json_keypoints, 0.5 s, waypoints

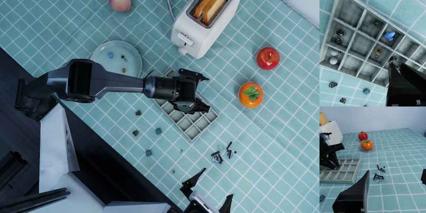R 172 -299 125, 93 0 -37, -4 -100 -7, 100. L 305 -82 43, 5 -6 -100, 39 -92 8, 15. Camera 113 -146 1030, 14 13 -98, 66 -75 -1
{"right": {"points": [60.5, -298.7, 170.0, 174.0, -239.6, 129.8, 169.7, -359.0, 120.8]}, "left": {"points": [298.9, -74.5, 162.3, 312.4, -98.3, 44.1, 298.5, -65.9, 41.3]}}

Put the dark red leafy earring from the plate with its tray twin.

{"right": {"points": [60.5, -298.7, 170.0, 174.0, -239.6, 129.8, 169.8, -359.0, 120.9]}, "left": {"points": [297.5, -75.9, 161.9, 308.1, -93.0, 43.2, 300.1, -74.8, 41.6]}}
